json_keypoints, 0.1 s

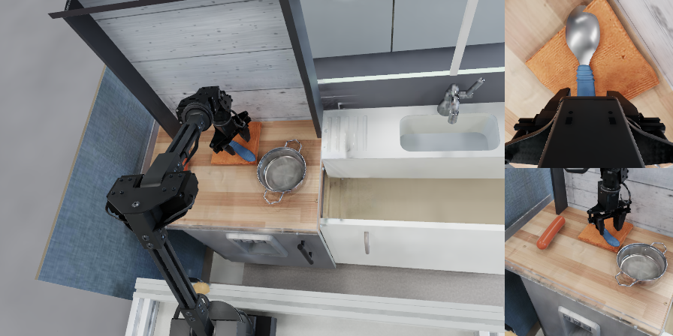R 366 22 38, -3 0 -100, 76 -65 -2, 36. Camera -6 -250 733, 39 29 -87, 10 -96 -27
{"arm": {"points": [369.1, 22.0, 158.2, 344.3, 39.8, 38.8, 386.9, 3.8, 37.6]}}

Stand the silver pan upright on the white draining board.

{"arm": {"points": [354.1, 7.1, 188.5, 335.6, 28.2, 68.6, 371.9, -13.8, 68.4]}}
